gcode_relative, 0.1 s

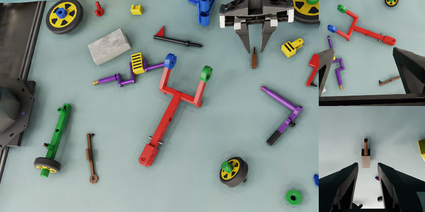R 159 -204 39, -47 0 -88, 1 -100 -1, 21. L -2 207 393, 0 -77 -63, -100 1 -1, 67. Camera -244 -205 707, 34 29 -89, 10 -96 -27

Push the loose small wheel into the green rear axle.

T1 G91 G1 X2.9 Y0.4 Z5.6 A0.0 B0.0 C0.2 S21.5
T2 G91 G1 X-1.7 Y-1.8 Z-5.0 A0.8 B1.0 C0.5 S67.4
